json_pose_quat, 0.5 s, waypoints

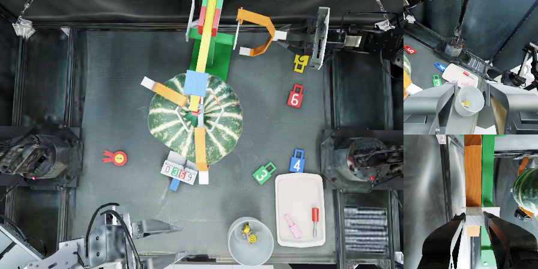R 322 -212 179, 15 96 -25, -99 16 -1, 22. L -149 37 364, 10 -93 -35, -87 -25 43, 34. Camera 0 -2 853, 9 0 -100, 1 -100 0
{"right": {"position": [0.322, -0.212, 0.179], "rotation": [0.467, -0.515, 0.601, 0.395], "gripper": 0.022}, "left": {"position": [-0.149, 0.037, 0.364], "rotation": [0.472, 0.722, -0.389, 0.323], "gripper": 0.034}}

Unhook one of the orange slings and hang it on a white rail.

{"right": {"position": [0.321, -0.212, 0.162], "rotation": [0.464, -0.513, 0.604, 0.396], "gripper": 0.010}, "left": {"position": [-0.149, 0.037, 0.363], "rotation": [0.473, 0.722, -0.389, 0.323]}}
